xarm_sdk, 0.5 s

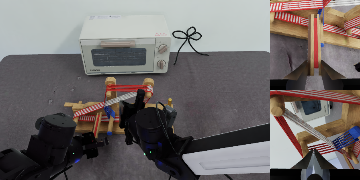R 374 54 167, 90 42 -14, -25 22 -94, 0. L 285 140 109, 68 -32 -66, -7 -92 38, 21. Camera -38 32 606, 73 -3 -69, -3 -100 0
right.set_servo_cartesian([374.4, 54.2, 166.8, -98.3, 17.8, -67.3])
right.set_gripper_position(0)
left.set_servo_cartesian([285.4, 139.8, 109.0, 149.8, -40.6, 16.6])
left.set_gripper_position(203)

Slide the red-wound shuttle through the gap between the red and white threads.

right.set_servo_cartesian([404.1, 67.2, 160.1, -98.4, 17.8, -67.3])
left.set_servo_cartesian([285.4, 139.6, 109.1, 149.7, -40.6, 16.7])
left.set_gripper_position(90)
